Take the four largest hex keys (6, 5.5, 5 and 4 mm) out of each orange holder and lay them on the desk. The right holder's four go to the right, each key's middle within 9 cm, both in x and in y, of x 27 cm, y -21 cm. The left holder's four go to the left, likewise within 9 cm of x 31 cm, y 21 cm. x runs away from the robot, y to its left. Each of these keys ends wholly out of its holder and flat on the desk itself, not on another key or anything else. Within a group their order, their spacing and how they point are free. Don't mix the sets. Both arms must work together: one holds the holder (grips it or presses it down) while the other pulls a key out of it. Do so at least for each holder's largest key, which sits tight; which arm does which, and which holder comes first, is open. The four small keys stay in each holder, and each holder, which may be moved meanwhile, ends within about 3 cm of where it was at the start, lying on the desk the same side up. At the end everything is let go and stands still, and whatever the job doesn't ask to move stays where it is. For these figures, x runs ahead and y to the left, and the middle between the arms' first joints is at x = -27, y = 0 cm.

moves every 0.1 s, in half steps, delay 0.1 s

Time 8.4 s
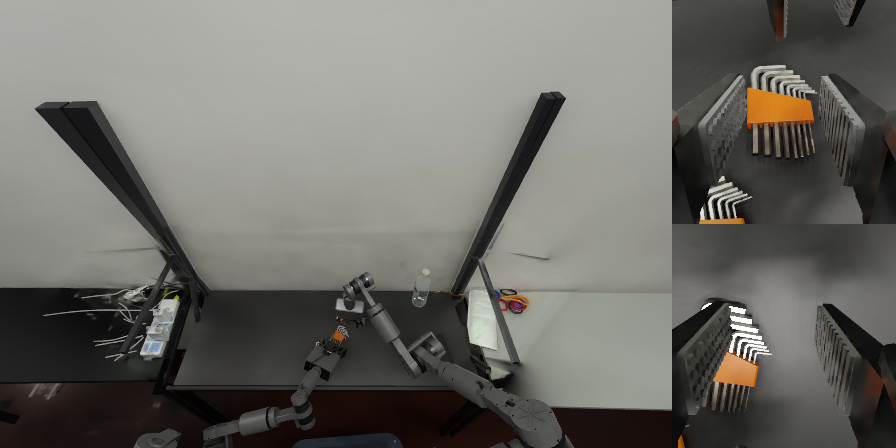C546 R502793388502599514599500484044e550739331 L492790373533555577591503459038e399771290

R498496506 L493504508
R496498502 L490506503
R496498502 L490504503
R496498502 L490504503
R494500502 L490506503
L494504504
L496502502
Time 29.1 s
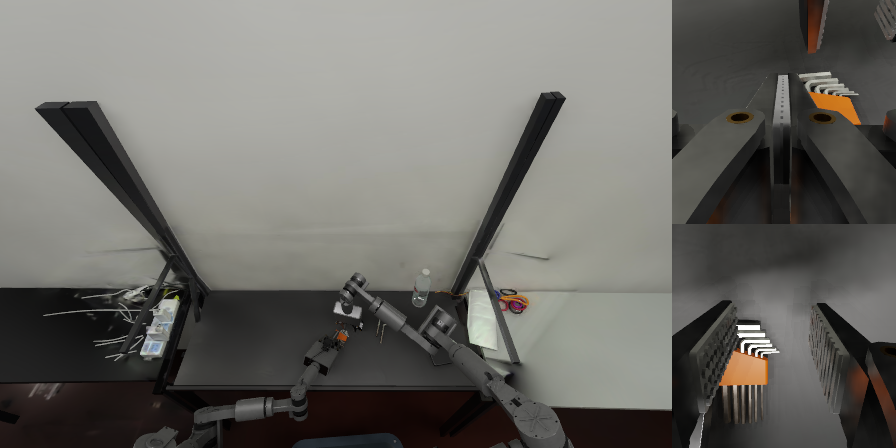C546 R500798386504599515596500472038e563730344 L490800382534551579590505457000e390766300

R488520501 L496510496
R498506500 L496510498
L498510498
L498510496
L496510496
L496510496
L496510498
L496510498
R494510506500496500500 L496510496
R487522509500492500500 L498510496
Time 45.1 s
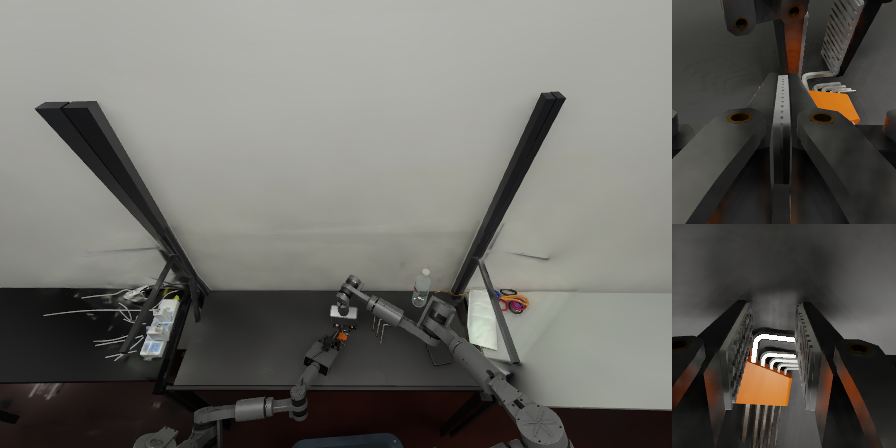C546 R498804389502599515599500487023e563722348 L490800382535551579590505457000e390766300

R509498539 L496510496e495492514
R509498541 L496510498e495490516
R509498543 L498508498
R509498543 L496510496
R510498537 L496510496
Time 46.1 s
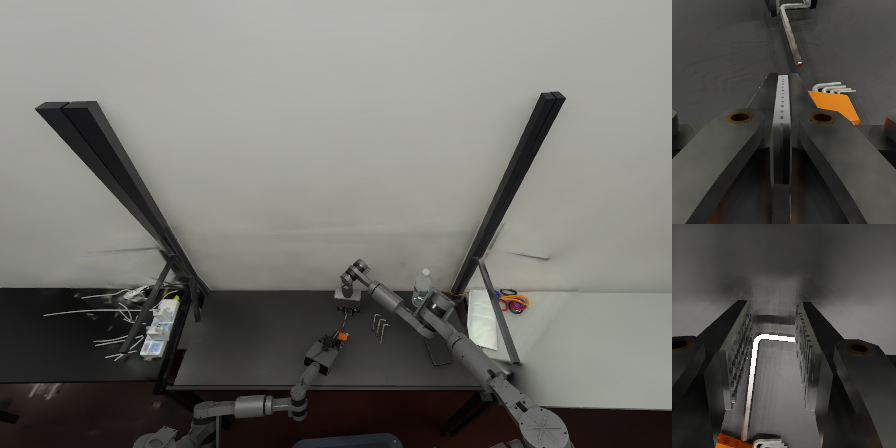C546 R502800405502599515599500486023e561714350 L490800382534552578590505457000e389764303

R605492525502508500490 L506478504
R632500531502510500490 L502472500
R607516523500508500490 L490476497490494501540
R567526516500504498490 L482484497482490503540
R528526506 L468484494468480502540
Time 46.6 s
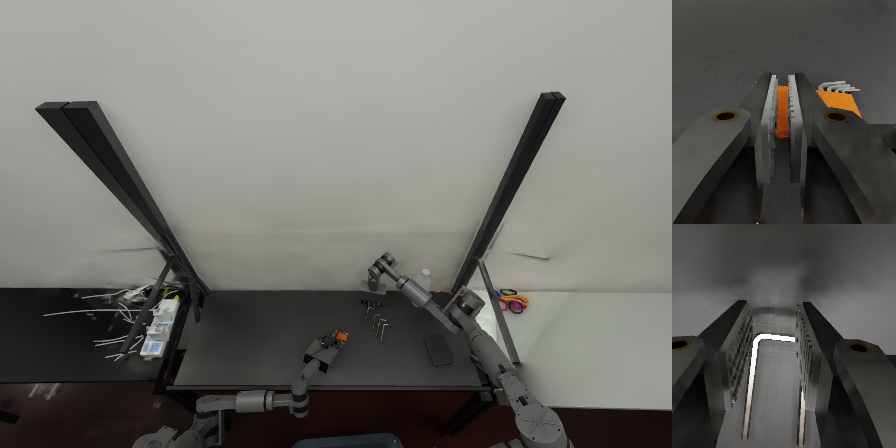C546 R527800411503599516598500478023e582719355 L487798382530559575592504460015e392761308

R508520503 L454486491454470503521
R500514500 L458486491452468501507e550460557
R500508498 L456490491452468501500e542454561
L452492493452468505500
L454492493452468503500
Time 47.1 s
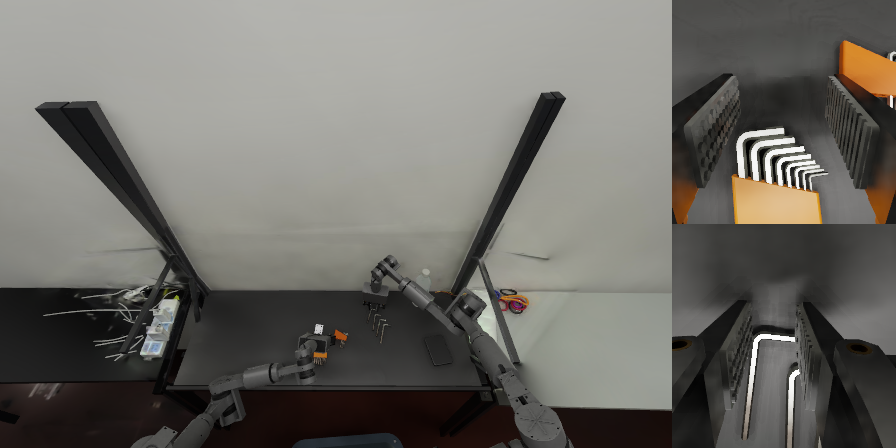C546 R529803411503599515597500477023e584721355 L474797378509587548599497487045e402753319

L460494493456470501500
L464494494462474502500e513450545
L476494496474482502500e502456538
L480494503484488503500
L492498499492494501500
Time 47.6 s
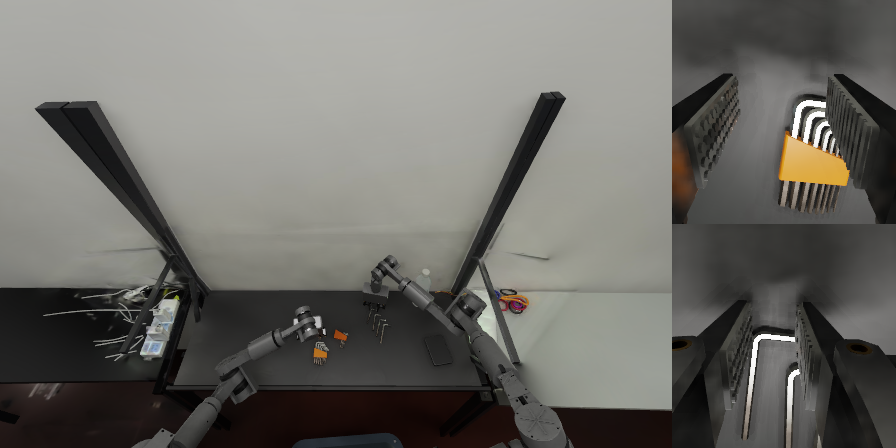C546 R529804411503599515598500478023e584721355 L465796376499599517599499510045e408743329

hold
hold
hold
hold
R500500500500500500514
R500500500500500500510
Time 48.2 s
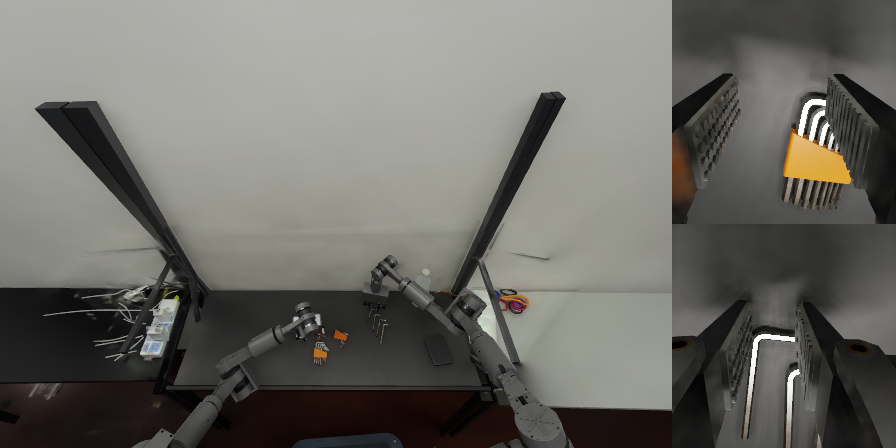C546 R529804411503599515598500478023e584721355 L464796376498599515599500512045e408742330

R500500500500500500508
hold
hold
hold
R500482500
R500466500
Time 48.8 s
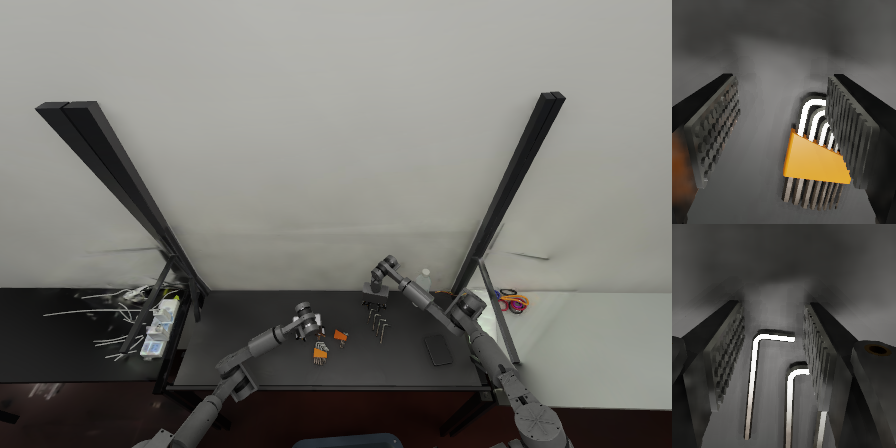C546 R529803411504599515598500478031e585721354 L464796376498599515599500512045e408742330

R485466483506498502508
R470470466512494505508
R446474430522486507507
R428474405532482508500
R419486396534478508500
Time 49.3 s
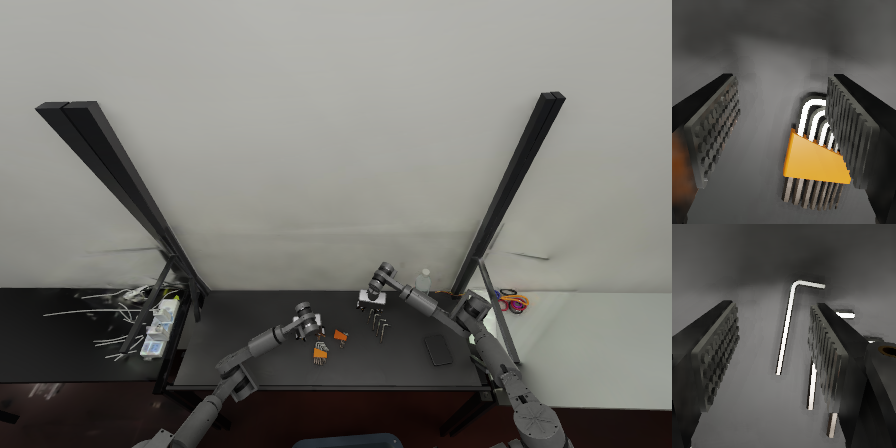C546 R520794401498596528599506485037e589724353 L464796376498599515599500512045e408742330

R416496402533478510500e482560465
R416500408531480510500e469562460
R414502408529480510500
R411502416531478510500
R413502420533478510500
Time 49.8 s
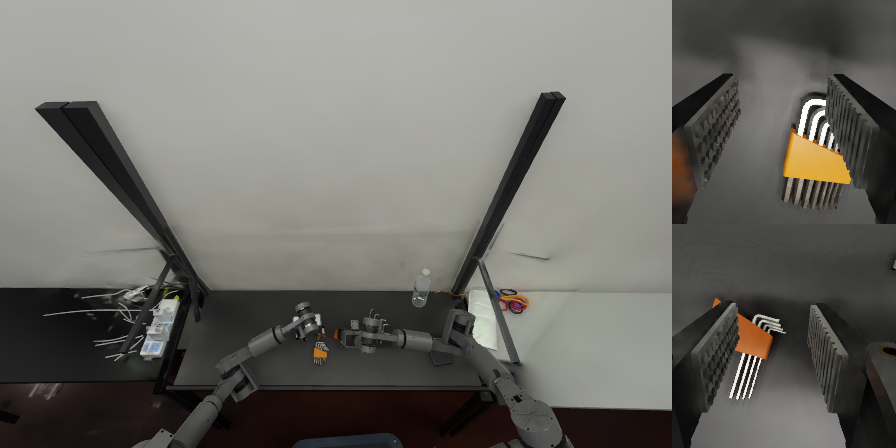C546 R499793378483582555599516507037e583737345 L464796376498599515599500512045e408742330

R413500426531480510500
R412500430532480508500
R422500443528482508500
R429502451524484508500
R450500469518490505500
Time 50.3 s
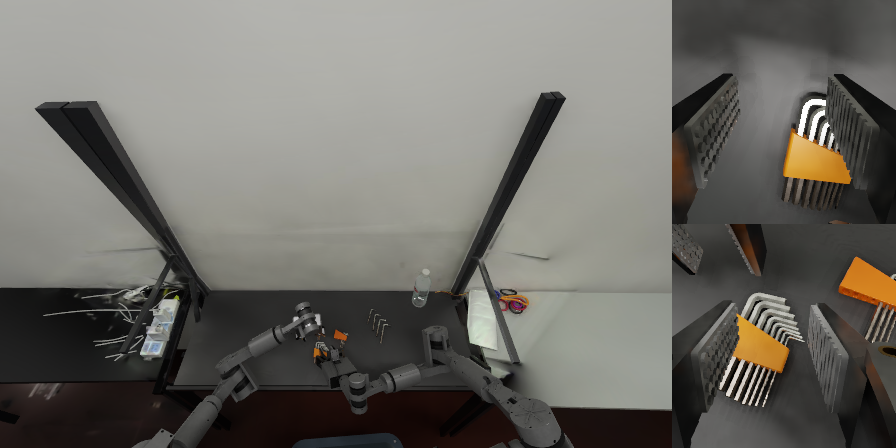C546 R477792362466561572594519529037e571745336 L464796376498599515599500512045e408742330

R469502478512492503500
R485500489506496502500
R496502496
hold
hold
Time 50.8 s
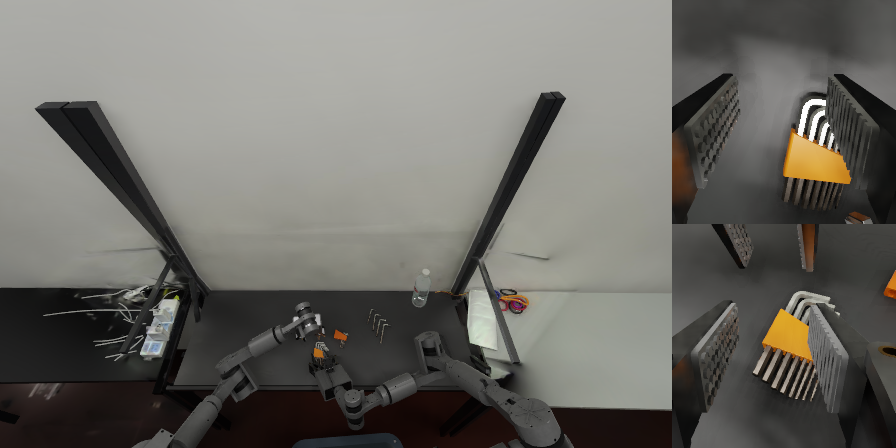C546 R471792358461554574592518535037e567746332 L464796376498599515599500512045e408742330

hold
R491518519500502500462 L506498500500502498500
R481536539500502498462 L514496499502504498500
R490534527500502498473 L516506499
R499524508500502500493 L514516499e497490508
R504520498 L512518499e493488510
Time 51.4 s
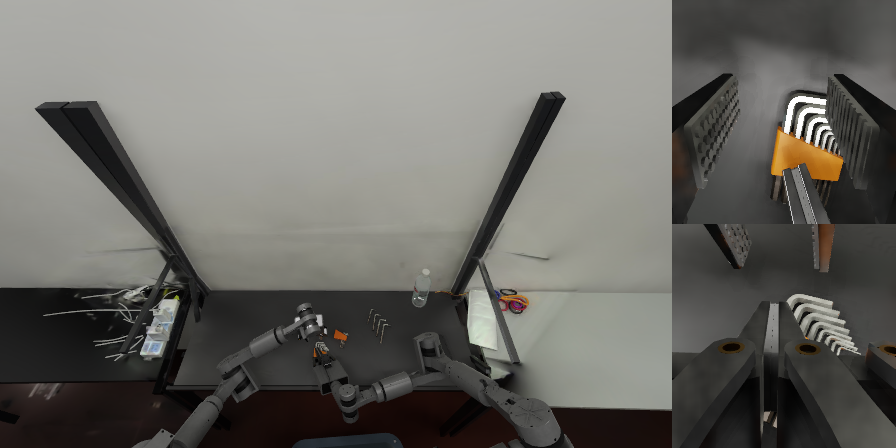C546 R469798364463554575593518533000e566747332 L467796376500599515599498511045e409742329

R506520496 L508516503
R506520496 L508514501
R508520497 L506512498
R506516496 L502506500
R504510496 L500502500e493490508
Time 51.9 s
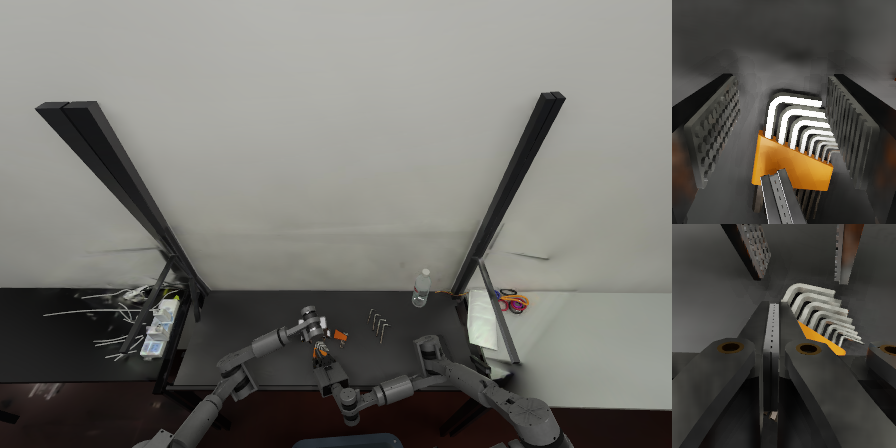C546 R469800363462552576592519534000e567749330 L469800376500599515599499511045e409741330

R504508496 Le493490508
R504508496
R504508496
R502508496
R502508496
R504508496
R504508498 L506512500
R504508496 L512524501502498502500
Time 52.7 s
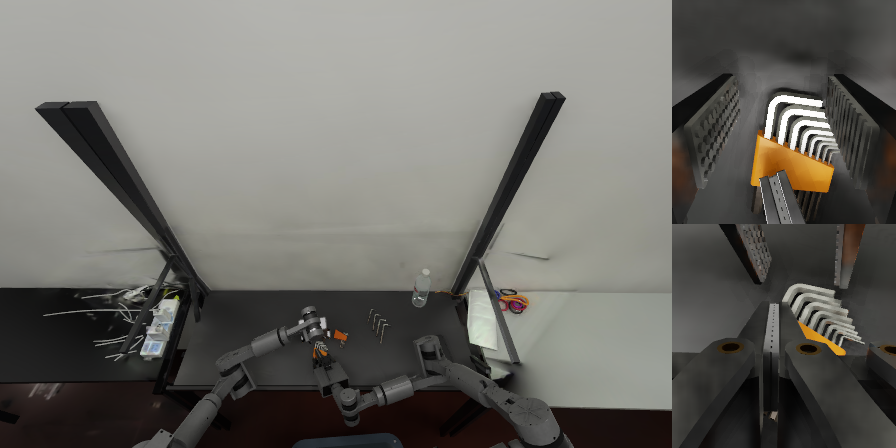C546 R469800363461552576592519534000e567749330 L469801376500599515599499511045e408740331

R504508496 L508516499500498502479
R504508498 L504506498500500500479e498494504
R504508496 L500500500500500500485
R504508496 L498500502500500500492
R502508498 L500500502500500500492
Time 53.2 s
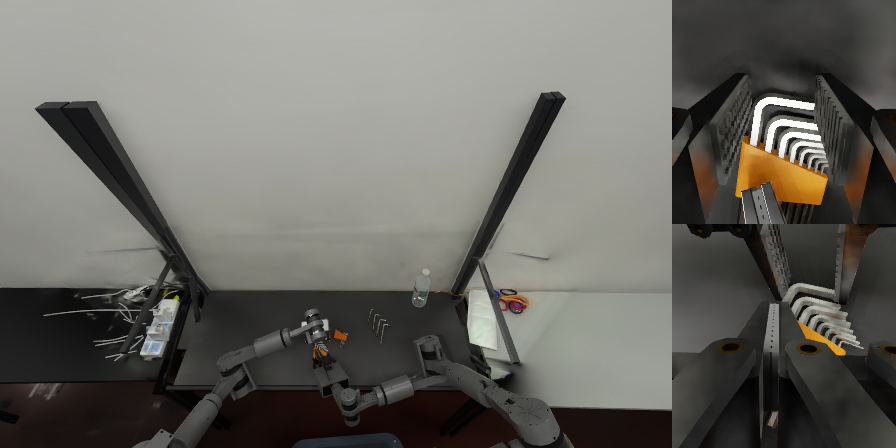C546 R469800363461552576592519534000e567749330 L471803376499599516599500511033e409740331

R502508496 L500500500500500500492
R504508496
R504508496
R504508496
R504508498
R504508496
R504508496
R504508496
R502508496
R502508496 L500494502
R504508496 L500490504
R504508496 L501494510
R504508496 L503498518
R504508498 L501498520e497476518
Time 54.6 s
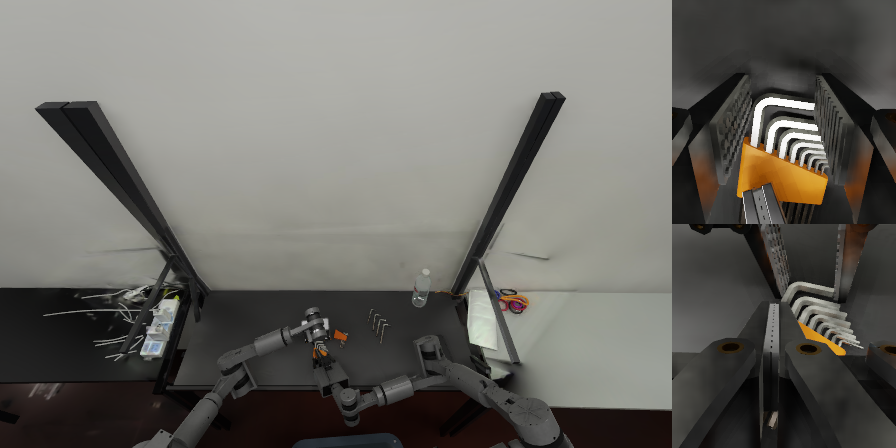C546 R469800364461552576592519534000e567749330 L471803376498599515599500511033e410739332

R504508498 L501498522e495474518
R502508496 L498498524
R502508496 L501498522
R502508494 L503498522
R504508494 L502496524
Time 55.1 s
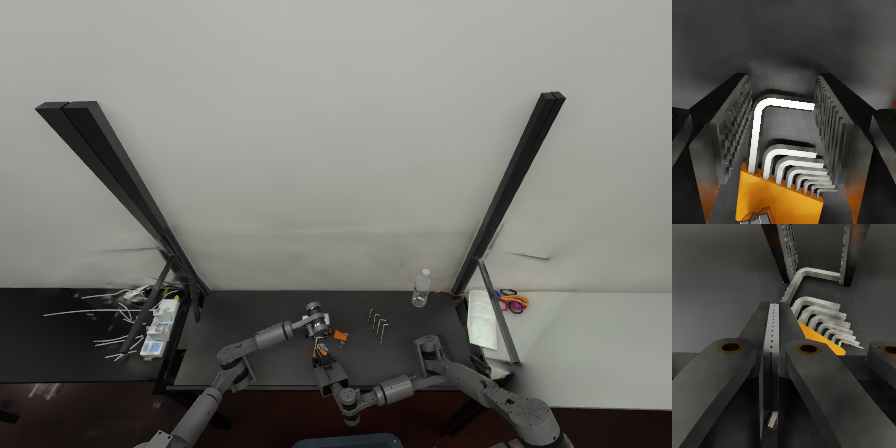C546 R469800364462552576592519534000e567749330 L471803381498599515599500510033e410735334

R504508496 L502498526e503476514
R502508496 L502498530e505474514
R502508494 L500496536
R502508494 L502498534
R502508494 L502498534
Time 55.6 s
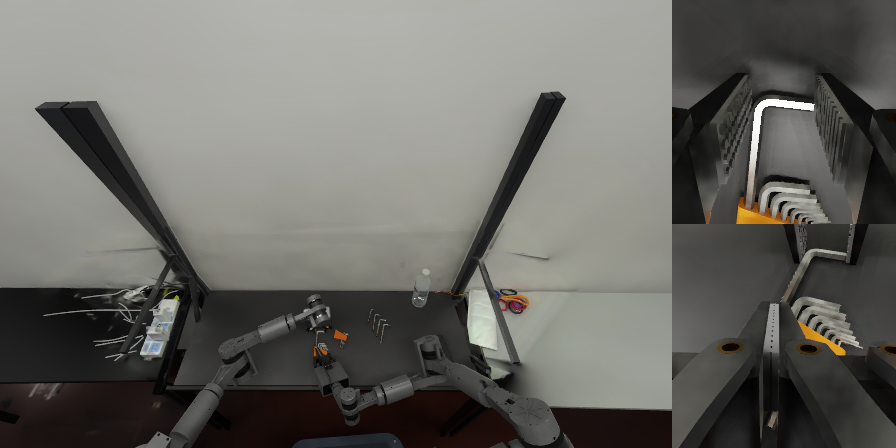C546 R469800364462552577592518533000e567749330 L472803388498599515599500510033e412730337

R502508494 L502498532
R504508494 L501498520
R504508494 L500500506
R502508496
R502508496 Le496492504
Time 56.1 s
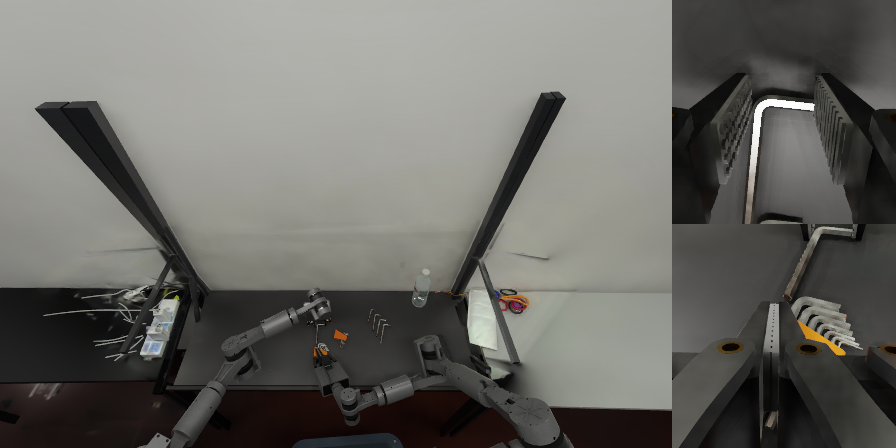C546 R469800364462552577592518534000e567749330 L471803394498599516599500511032e414728338

R502508494 Le496492504
R502508494
R502508494
R502508496
R502508496
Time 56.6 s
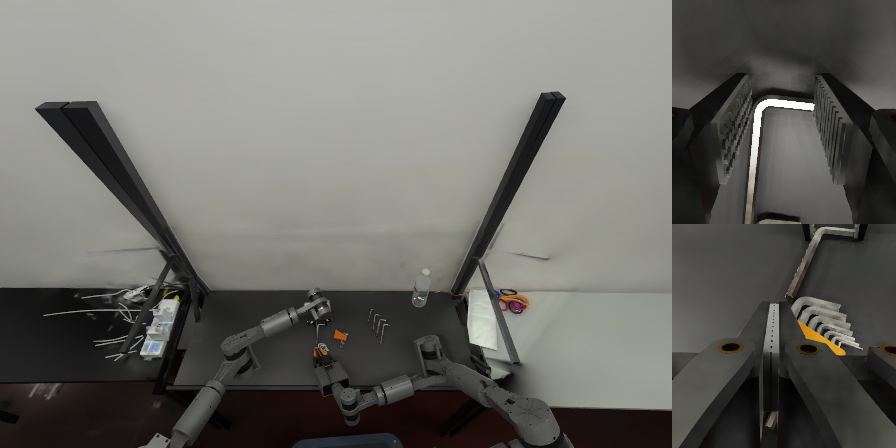C546 R469800364462552577592518533000e567749330 L472803394499599516599500511032e414727338

R502508496 L500486498
R502508496 L502470498
R502508494 L482472505
R502508494 L461480509
R502508494 L433492514
R502508496 L417498517
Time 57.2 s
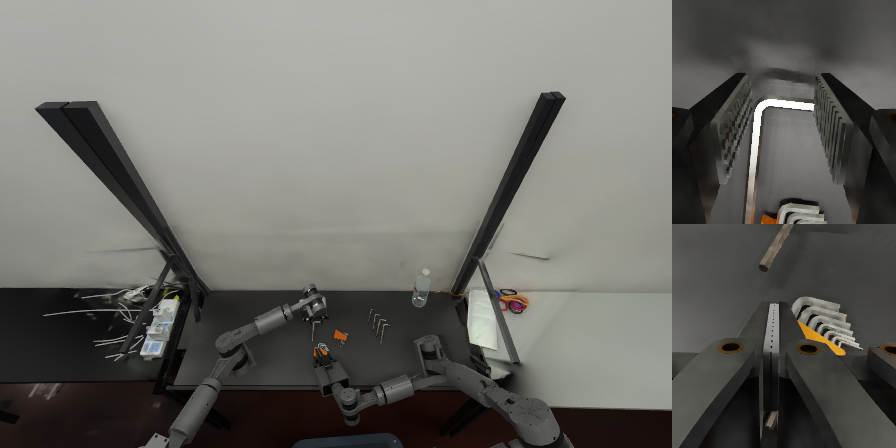C546 R469800364462552577592518534000e567749330 L466798395498599516599500511032e409725340

R502508496 L433516514
R502508494 L459530507
R502508494 L482528501
R502508496 L494522500
R502508496 L500514498
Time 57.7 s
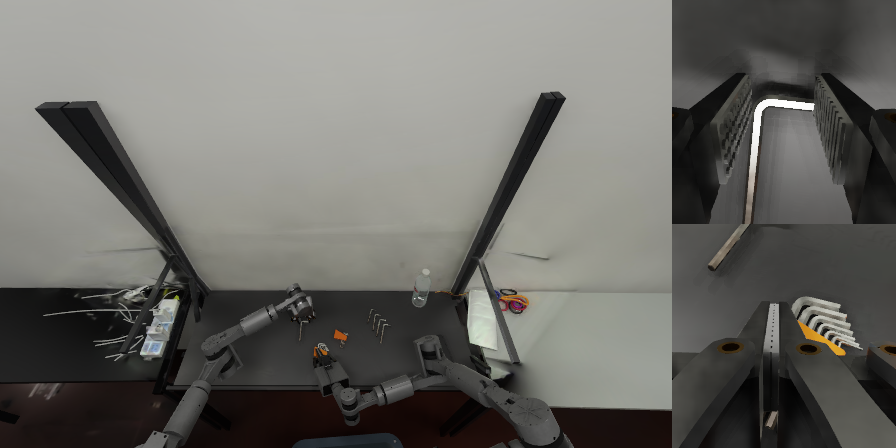C546 R469800364462552577592518534000e567749330 L455802398499599516599499512032e399728339

R502508494 L500508498
R502508494
R502508496
R502508496
R502508496
R504508494
R502508494
R502508496
R502508496
R502508496 L500500500500500500514
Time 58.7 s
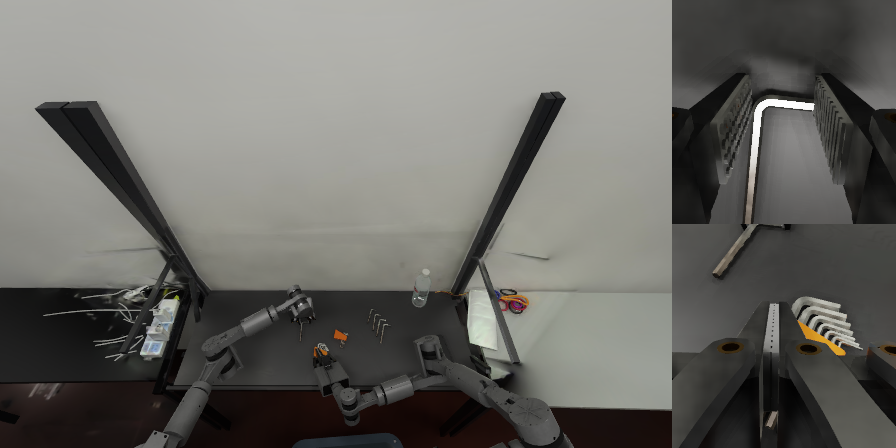C546 R469800364462552577592518534000e567749330 L455803397499599516599499511032e399729338

R502508494 L500500500500500500510
R502508494 L500500500500500500508
R502508496
R502508496
R502508494
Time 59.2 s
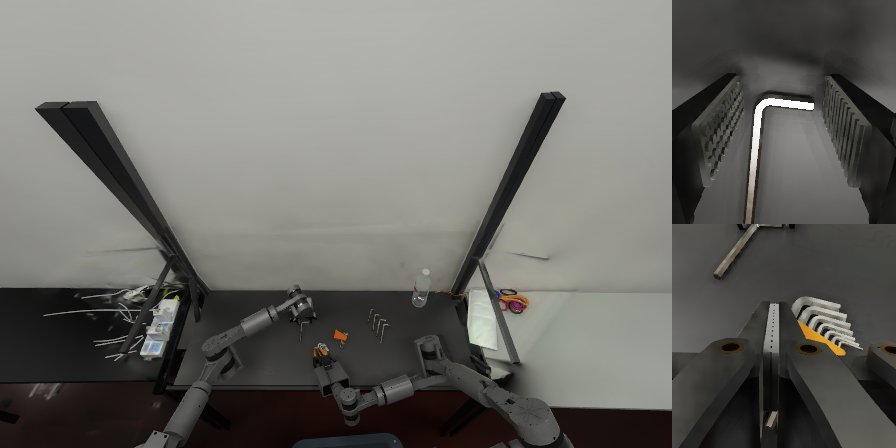C546 R469800364462552577592518534000e567749330 L455803397499599516599499511041e399729339

R502508494 L500488500
R502508496 L500474500
R502508496 L511466481
R502508496 L522464463
R502508494 L542480433500504500500
R504508494 L556496407500506500500
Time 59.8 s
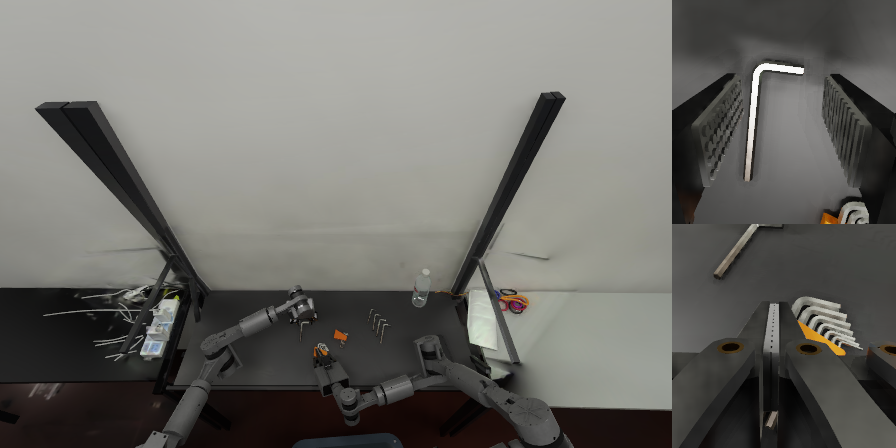C546 R469800364462552577592518534000e567749330 L458797391498599516599500512041e399728339

R502508496 L554504411500506500500
R502508496 L545504425500506500500
R502508494 L535518458
R502508494 L529532486e521520487
R502508496 L512522497
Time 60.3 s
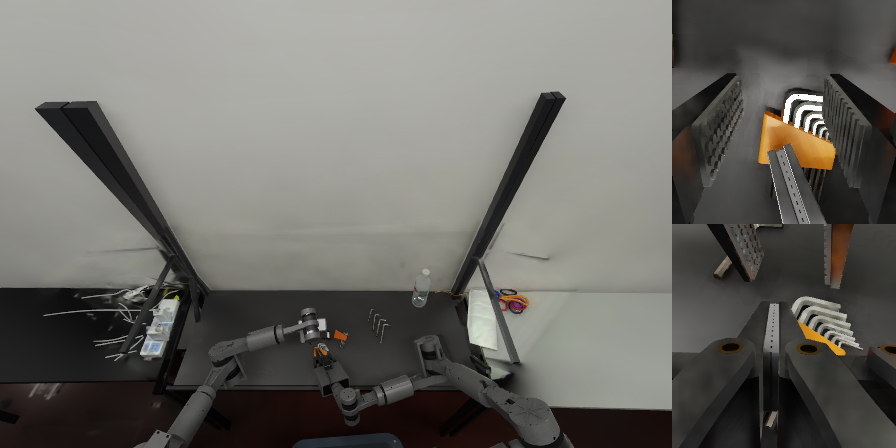C546 R469800364462552577592518534000e567749330 L470799374499599516600499507041e404733336

R502508496 L504506498
R502508494
R502508494
R502508494
R502508496
R502508496
R502508494
R502508496 L510512503
R502508496 L522524507
R504508496 L514516505500500498480
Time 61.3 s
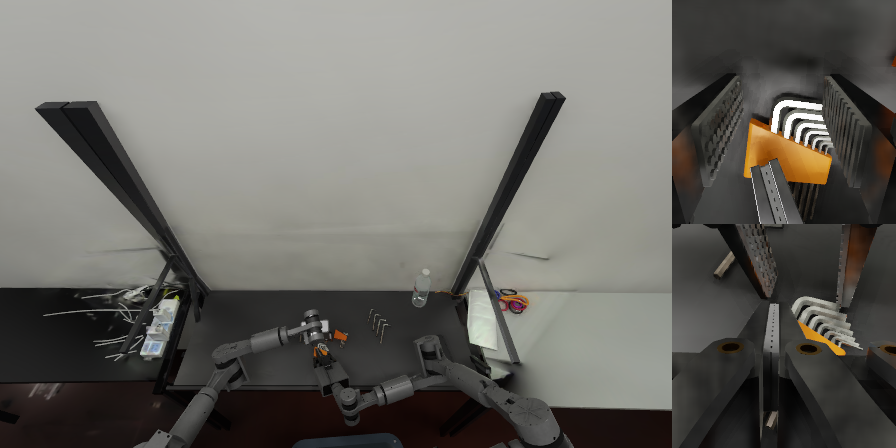C546 R469800364462552577592518534000e567749330 L472802375499599516600500508041e406735335

R502508494 L504504500500500498480
R502508494 L498502500500500500486
R502508496 L500500500500500500493
R502508496 L500500500500500500493
R502508494 L500500500500500500493
R502508494
R502508496
R504508496
R502508494
R502508496
R502508496
R504508496
R502508494
R502508494 L500496504
R502508496 L502492506
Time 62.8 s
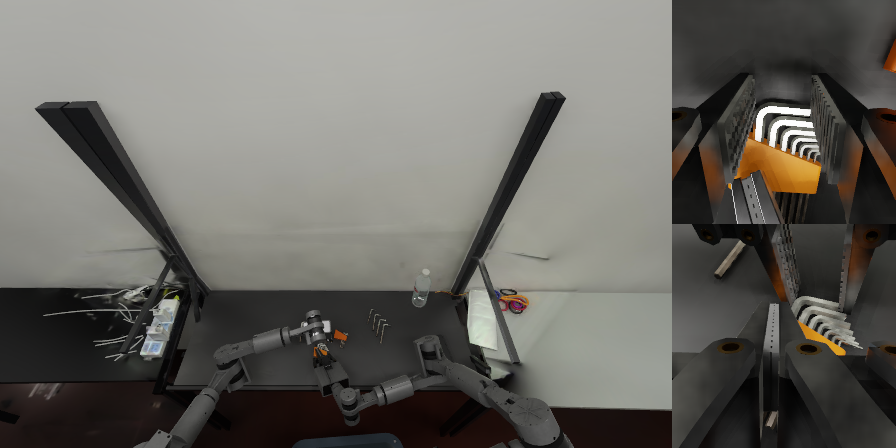C546 R469800364462552577592518534000e567749330 L473803375500599516600499507029e407735334

R502508496 L503494520
R502508494 L502498536
R502508494 L503498544
R504508496 L503498546500498500504
R504508496 L503498546e517468515
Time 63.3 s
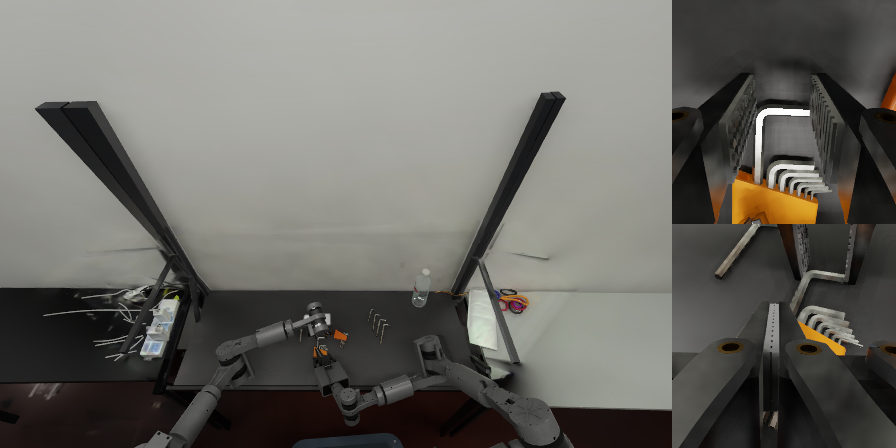C546 R469800364462552577592518534000e567749330 L473803383499599516600500506028e410732336

R502508496 L505498546e517466515
R502508494 L503496542
R504508494 L502496534
R502508496 L501486520
R502508496 L501474510
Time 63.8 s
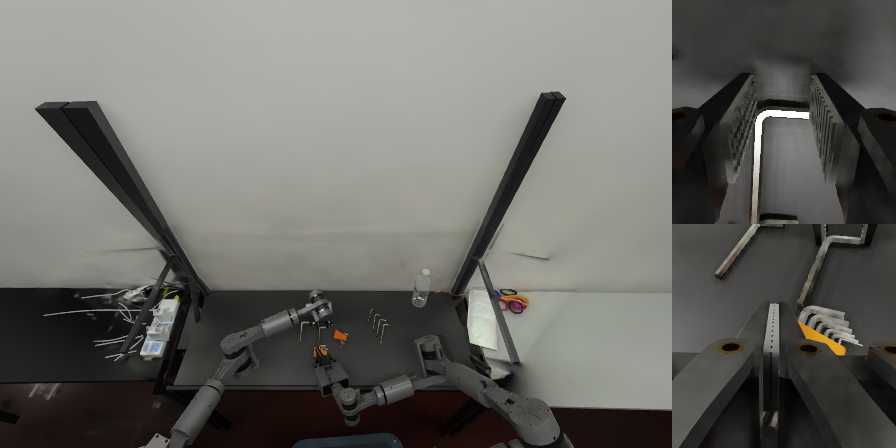C546 R469800364462552576592518534000e567749330 L474802393499599516600500508027e413725339

R502508494 L473474516
R502508494 L442480524
R502508494 L403490536
R504508496 L381498542
R504508496 L404516534
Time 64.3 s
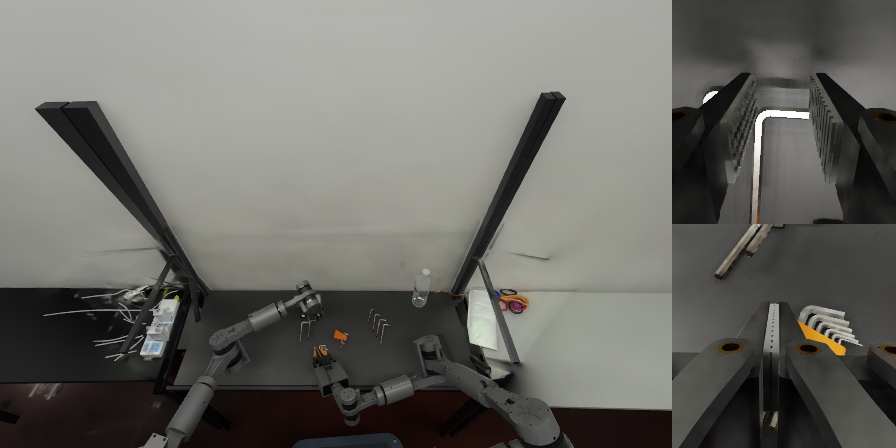C546 R469800364462552576592518534000e567749330 L460798399500599516600499507027e405723341

R502508496 L441528520
R502508496 L474526506
R502508494 L490522501
R502508494 L498514500
R502508496 L500508498
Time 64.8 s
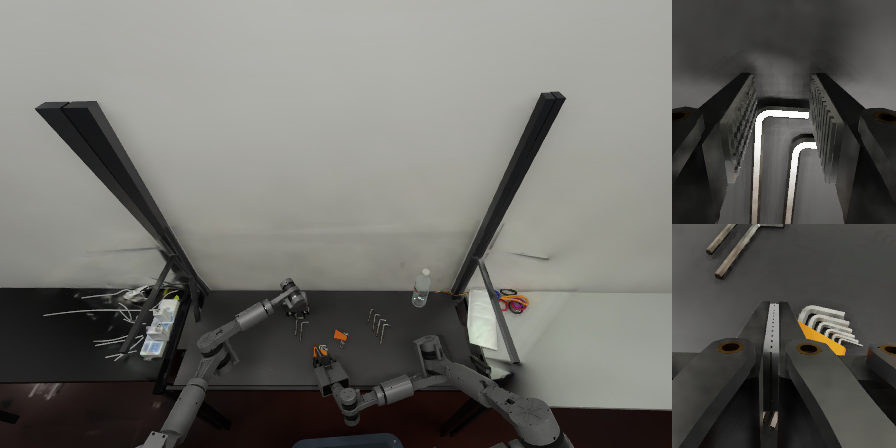C546 R469800364462552576592518534000e567749330 L449803403500599516600499508027e396725340

R502508496
R504508494
R504508494
R502508496
R502508496
R502508494
R502508496
R502508496
R504508494 L500500500500500500514
R502508494 L500500500500500500512
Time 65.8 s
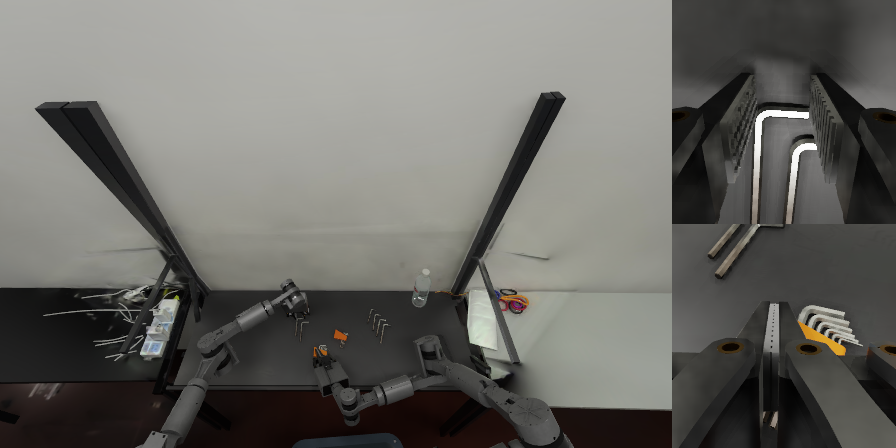C546 R469800364462552576592518534000e567749330 L449803403500599516600499508028e397726340

R502508496 L500500502500500500509
R502508496
R502508496
R504508496
R504508494
R502508494 L500486500
R502508496 L500472500
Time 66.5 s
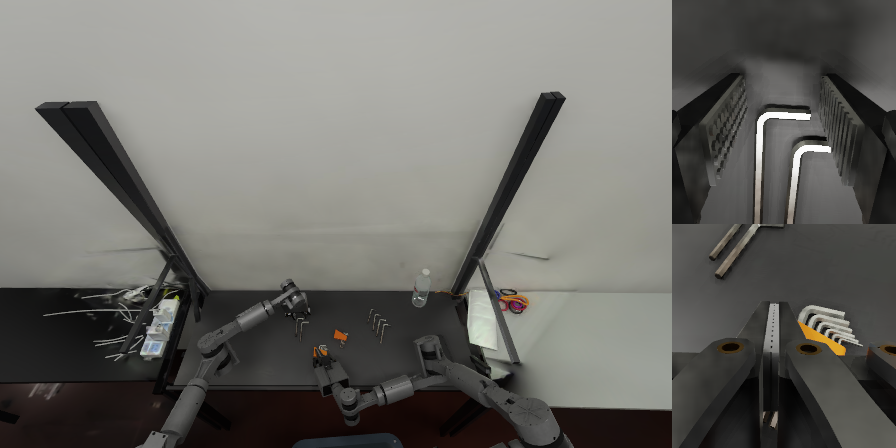C546 R469800364462552576592518534000e567749330 L449803403500599516600499507038e397726340

R502508496 L513464485
R502508494 L524464468500502500500
R502508494 L546480441500508500500
R504508496 L559496420500508500500
R504508496 L566502412500508500500
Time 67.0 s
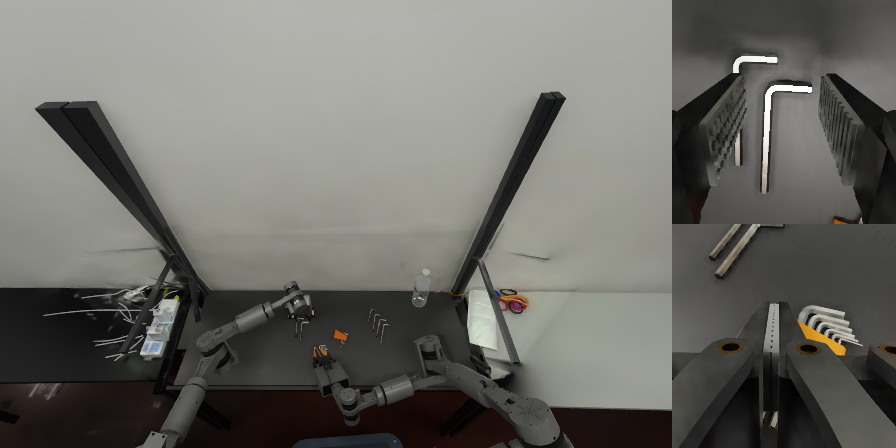C546 R469800364462552576592518534000e567749330 L456796394500599516600499505038e397725340

R502508494 L564502412500508500500
R502508496 L557502422500508500500e529534482
R502508496 L548504433500506500500e531530482
R502508494 L539518462
R502508494 L527532490
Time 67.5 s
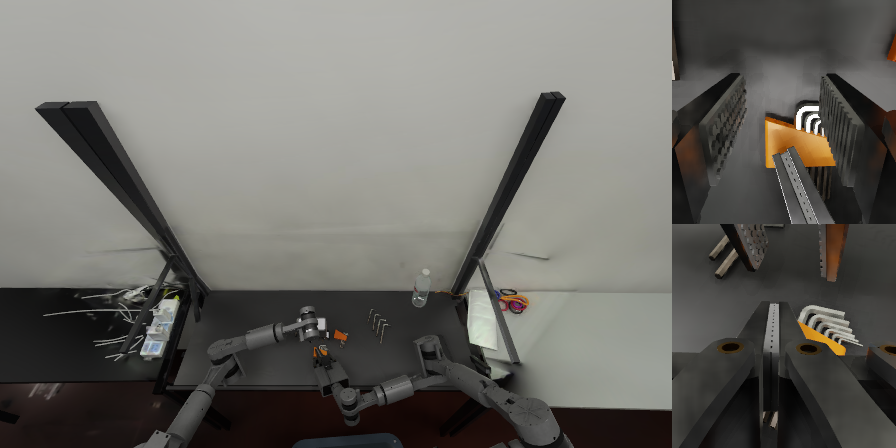C546 R469800364462552576592518534000e567749330 L471797374501599516600499499038e403732337

R504508496 L512522499
R504508496 L502506500
R502508496
R502508496
R502508494
R502508494
R502508496
R504508496
R504508496 L506512498500496500500
R502508496 L514524499500492500500
